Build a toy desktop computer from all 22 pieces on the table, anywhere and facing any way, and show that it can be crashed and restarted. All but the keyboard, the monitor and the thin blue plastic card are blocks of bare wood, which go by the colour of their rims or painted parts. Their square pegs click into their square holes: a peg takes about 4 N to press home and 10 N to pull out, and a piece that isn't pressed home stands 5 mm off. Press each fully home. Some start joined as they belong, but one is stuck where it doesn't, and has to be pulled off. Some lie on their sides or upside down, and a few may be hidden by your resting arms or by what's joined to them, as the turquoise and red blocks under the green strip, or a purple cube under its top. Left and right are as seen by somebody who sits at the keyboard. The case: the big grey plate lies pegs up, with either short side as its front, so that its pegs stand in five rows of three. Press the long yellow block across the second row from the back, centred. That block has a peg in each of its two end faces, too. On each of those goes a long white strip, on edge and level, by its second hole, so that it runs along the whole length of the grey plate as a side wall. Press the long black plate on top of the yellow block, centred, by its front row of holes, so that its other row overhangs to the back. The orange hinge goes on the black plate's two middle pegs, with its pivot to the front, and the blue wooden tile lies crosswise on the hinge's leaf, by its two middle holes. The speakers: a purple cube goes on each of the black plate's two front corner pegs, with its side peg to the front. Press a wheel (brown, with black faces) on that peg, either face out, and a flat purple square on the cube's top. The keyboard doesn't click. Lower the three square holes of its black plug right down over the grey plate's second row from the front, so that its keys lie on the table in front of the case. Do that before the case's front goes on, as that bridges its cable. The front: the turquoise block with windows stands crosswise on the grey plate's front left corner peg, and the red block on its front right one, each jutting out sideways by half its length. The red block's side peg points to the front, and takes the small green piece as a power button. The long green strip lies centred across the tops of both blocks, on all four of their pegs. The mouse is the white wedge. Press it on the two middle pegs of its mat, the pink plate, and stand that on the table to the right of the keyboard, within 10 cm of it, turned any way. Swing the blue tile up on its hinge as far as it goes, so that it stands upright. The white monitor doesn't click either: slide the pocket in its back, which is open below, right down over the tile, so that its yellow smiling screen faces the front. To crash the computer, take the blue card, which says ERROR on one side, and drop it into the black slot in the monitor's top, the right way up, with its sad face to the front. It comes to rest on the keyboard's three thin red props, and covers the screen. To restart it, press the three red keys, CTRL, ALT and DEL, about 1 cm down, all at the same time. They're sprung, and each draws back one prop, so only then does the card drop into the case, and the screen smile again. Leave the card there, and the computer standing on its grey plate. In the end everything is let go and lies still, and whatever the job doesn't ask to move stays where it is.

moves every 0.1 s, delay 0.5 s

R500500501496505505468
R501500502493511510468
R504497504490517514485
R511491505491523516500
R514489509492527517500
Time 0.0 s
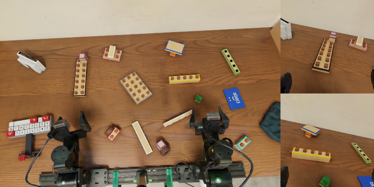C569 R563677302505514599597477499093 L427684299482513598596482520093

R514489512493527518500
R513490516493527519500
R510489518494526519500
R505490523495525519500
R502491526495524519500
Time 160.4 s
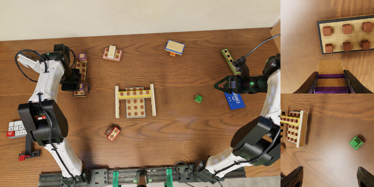C569 R579677323443578525582554519060 L423707337501600500503500600031

L489506498500496501490
L490503498500496501490
L490501499500497501490
L490500499
L490500499
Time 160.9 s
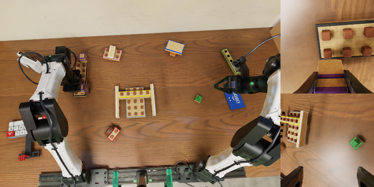C569 R579677323443578525582554519060 L423710337501600501500499600031

L490499499
L490499499
L492499499
L494499499
L498499500
hold
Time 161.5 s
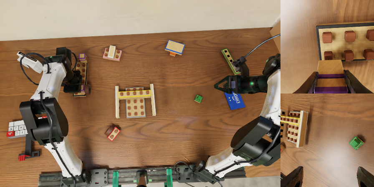C569 R579677323443578525582554519060 L423712337500600500498500600031

hold
hold
hold
hold
hold
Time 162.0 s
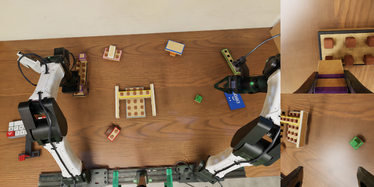C569 R579677323443578525582554519060 L421712337500600500496500600031

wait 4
L499499500
L498500500500500501490
L498503500
L499505499499500501490
L500506498
L500508497497500500490
L501510497496500499490
L501510497496500499490
L501510497497500499490
L501509498497500499490
L501509497497500499490
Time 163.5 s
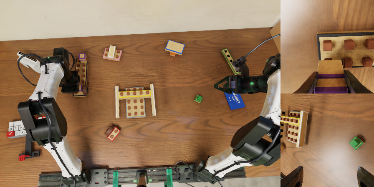C569 R579677323443578525582554519060 L420712337499600501496499600031

L500500500500500500490
hold
hold
hold
L501498501501500499490
L502495502
L502493504503500499490
L503492504503500498490
L503492504503500498490
L503492504503500498490
L502492504
L502492504
L502495503502500499490
L503498502501500499490
L503500501500500498490
L503503500499500498490
L503506499
L503506498498500498490
L503509497497500498490
L503512497496500498490
L503512497496500498490
L503515496496500498490
L500500500500500500490
hold
hold
hold
L502496500501500499490
L503491499
L503491499
L503491500
L502493501
L502495501
L502495501
L502495500
L502495500
L502495500
L502495500
L502495500
L502495500
L502495500
L502495500
L502495500
L502495500
L501495500
L501496500
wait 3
L501500500
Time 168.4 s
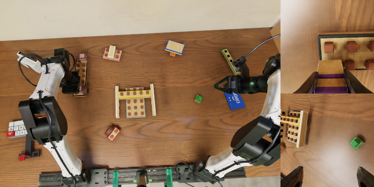C569 R579677323443578525582554519060 L420714337499600499496501600031

L502501500
L502504500499500499490
L502506499
L501506499
L501509498497500499490
L501510499497500499490
L501510500
L500513500497500500490
L500515499496500500490
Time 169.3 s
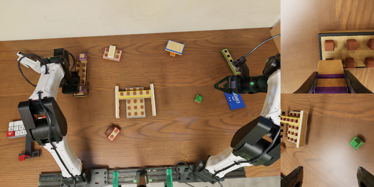C569 R579677323443578525582554519060 L420713336500600500496500600031

L500515498495500500490
L500518498495500499490
L500521499494500499490
L500521498494500499490
L500522498494500499490
L500500500500500500490
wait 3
L499501502
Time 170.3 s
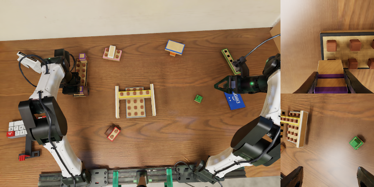C569 R579677323443578525582554519060 L421714336501600499495501600031

L498501503501500501490
L498501503
L498501502
L499501502
L499501502
L499504501
L499507501499500500490
L499507500
L499510500498500500490
L499513499497500500490
L499513499497500500490
L499516498496500500490
L499518497495500500490
L499519497495500500490
L500521497495500500490
L500524496494500500490
L500524496493500499490
L500527495493500499490
L500500500500500500490
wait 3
L499496502502501501490
L498491504503501502490
L498491503503501501490
L498492504503501501490
L499497502
L499501502500500501490
hold
L499500502
L499500502
L499500502
L499500503
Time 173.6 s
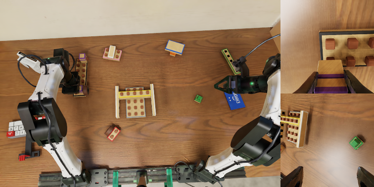C569 R579677323443578525582554519060 L421713336500600500495500600031

L499500502
L499500503
L499500503
L499500503
L499500503
L499500503
L499500503
L499500503
L499500503
L499500503
L499500503
L499500502
L500500502
L500501502
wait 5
L500502500
L500503499
L500503499
L501502499
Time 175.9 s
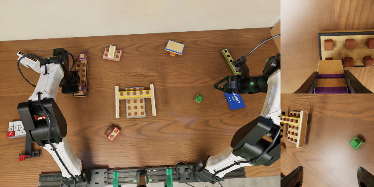C569 R579677323443578525582554519060 L420712337499600501495499600031

L501502499
L501505499499501499490
L500508499498500499490
L501508498
L502510497497500499490
L502511498497501499490
L501509497497501499490
L501511497497500499490
L501511498497500499490
L501511497497500499490
L501512497497501499490
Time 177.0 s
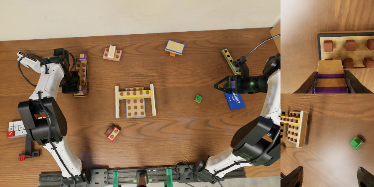C569 R579677323443578525582554519060 L420713337500600500495500600031

L501512496496501499490
L500500500500500500490
L500500500
hold
hold
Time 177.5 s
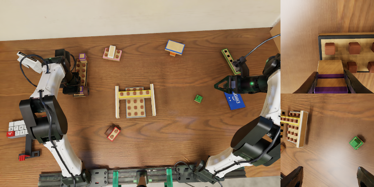C569 R579677323443578525582554519060 L420715336500600498495502600031

L499505496499500498490
L498510494498501495490
L498514491496501496490
L498518489495500496490
L499522487493500497490
L499526484492501498490
L499525484492501498490
L499527482491501498490
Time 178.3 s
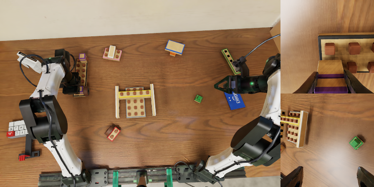C569 R579677323443578525582554519060 L420716336501600498495502600031

L499529480490500499490
L498531479489500499490
L498533477488500499490
L498535475487500499490
L498536474487500499490
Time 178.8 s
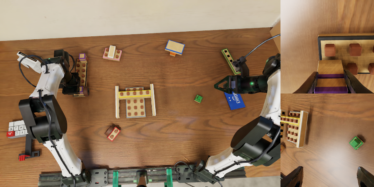C569 R579677323443578525582554519060 L420716336502600498496502600031

L498537474486500499490
L499537474486500499490
L499537474487500499490
L498536474487500499490
L498537473486500499490
L498536474486500500490
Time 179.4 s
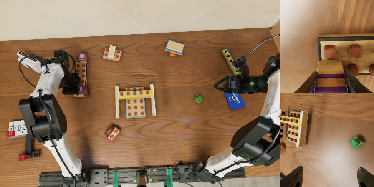C569 R579677323443578525582554519060 L420717336503600498496502600031

L499536474486500500490
L499536474487500500490
L498536474487500500490
L498537473486500500490
L500536482490500499490
L502535489493500499490
L502535489493500499490
L502539487492500499490
L502543486491500499490
L502546484492500500490
L503548482493500501490
L502550481493500501490
L500550482490499497490
L500551483488499493490
L501551484484500495490
L502551486482500496490
L503550485485500501490
L504550484488500504490
L502550483490499502490
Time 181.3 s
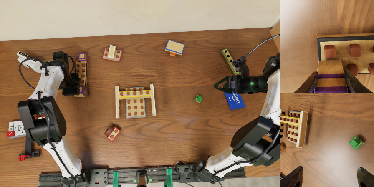C569 R579677323443578525582554519060 L420717336502600501496499600031

L500551482491499499490
L500551482491499498490
L501550483490499498490
L503550483489499498490
L503550483489500498490
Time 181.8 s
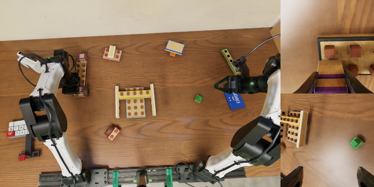C569 R579677323443578525582554519060 L420717337503600496497504600031

L503550483489500498490
L503550483489500498490
L503550483489500498490
L503550483489500498490
L502538487492500499490
L502525491494500499490
L501514495497500500490
L500502499500500500490
L500493504503500500490
L500484509506500500490
L500484509506500500490
L500485508506500500490
L500486507505500500490
L501486507505500500490
L501486507505500500490
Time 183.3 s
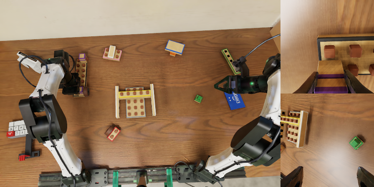C569 R579677323443578525582554519060 L420717337502600498496502600031

L500486506505500500490
L500487506505500500490
L500487506505500500490
L500487506505500500490
L500487506505500500490
L500486506505500500490
L501487506504500500490
L501488505504500499490
L501490504503500499490
L501491503
L501491503503500499490
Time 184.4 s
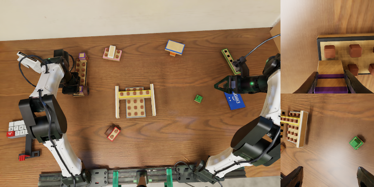C569 R579676323443578525582554519060 L420716337502600499496501600031

L501491503503500499490
L501491503
L501491503
L501491503
L501491503
L501491503
L501492503
L501494502
L501497502
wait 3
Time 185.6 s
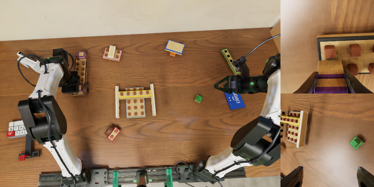C569 R579676323443578525582554519060 L420714338502600501496499600031

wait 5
L499506497498500501490
L499510495496500501490
L499513493495500501490
L499516492495500501490
L499518491494500500490
L500521489493500500490
L499524488492500500490
L499526487491500500490
L499526487491500500490
L499526487491500500490
L499525487492500500490
L499524487492500501490
L499521488493500501490
L499517490494500501490
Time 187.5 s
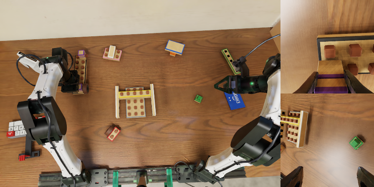C569 R579676323443578525582554519060 L420713339502600503496497600031

L499516490494500501490
L499516490494500501490
L499516490494500501490
L499516490494500501490
L499516490494500501490
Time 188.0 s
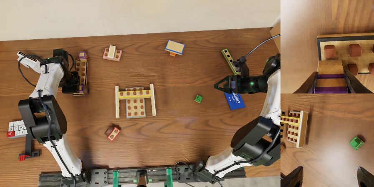C569 R579676323443578525582554519060 L420716338503600500496500600031

L499514491495500500490
L500510493496500500490
L500510493496500500490
L500505496498500500490
L500499500500500500490
L500499500500500500523
L500499500500500500523
L500499500500500500519
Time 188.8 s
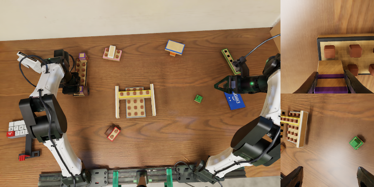C569 R579676323443578525582554519060 L420717337502600499496501600031

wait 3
L500479503502500500500
L499459505505500501500
L499452509507506501500
L499451511508512502500
L499460510507519502500
L500469510507524503500
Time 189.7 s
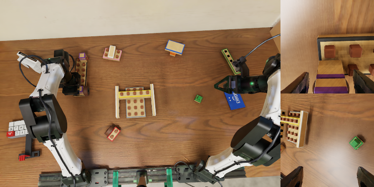C569 R579676323443578525582554519060 L420717337502600498496502600052

L500477510506527503500
L499480511505529503500
L499483514505530503500
L499488515504531503500
L500499514501531503500
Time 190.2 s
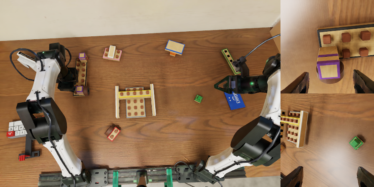C569 R579676323443578525582554519060 L420706338502600499506501600052

L501509514498531503500
L502515514497531502540
L503515515497532502540
L503509517499532502518
L503505519500532502500
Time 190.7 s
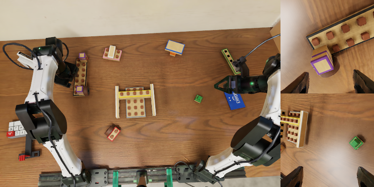C569 R579676323443578525582554519060 L419700343500600505537496593052

L504503519501532502500
L504504519501532502500
L504506516501532502500
L504507515501532502500
L504508513501532502500
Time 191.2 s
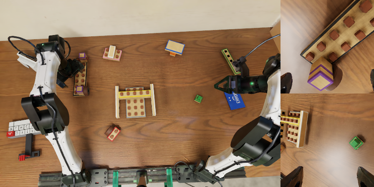C569 R579676323443578525582554519060 L418705348500600501567499574092

L505508512501532502500
L505510509501532502500
L505510507501532502500
L505513506501525502500
L506516502499518501500
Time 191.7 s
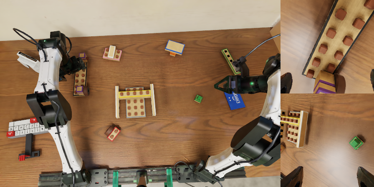C569 R579676323443578525582554519060 L417707355499600503589500547092

L506518498498512500500
L506517498498509500500
L506517497498508500500
L506515499498507500500
L506514498498506500500
